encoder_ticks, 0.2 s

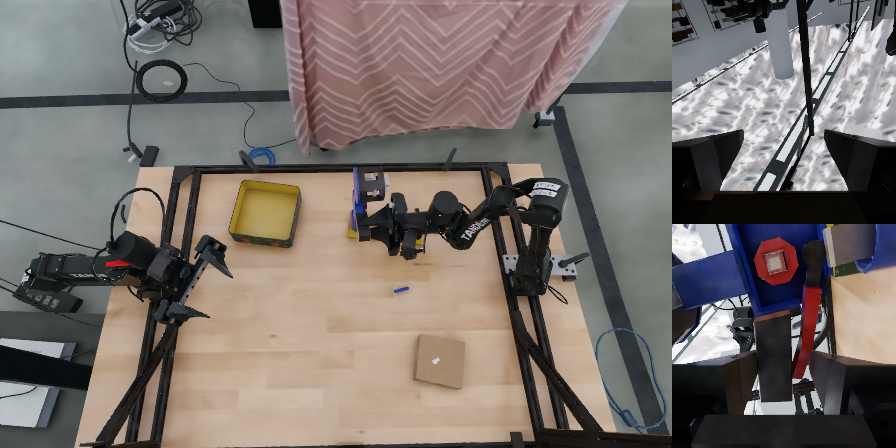R joints -26 109 27 82 -32 -79, 108 -49 146, -9 100 0, -19 -2 -98, 39. L joints 0 0 1 19 29 0, -87 253 270, -50 -82 29, 87 -47 17, 80. Camera -299 27 1019, 43 -1 -90, -2 -100 0
1747,3285,2356,2978,1681,1151,39,2048,2054,2063,2266,2383,2051,80

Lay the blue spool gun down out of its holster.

1749,3178,2367,2868,1680,1151,0,2048,2054,2063,2266,2383,2051,80
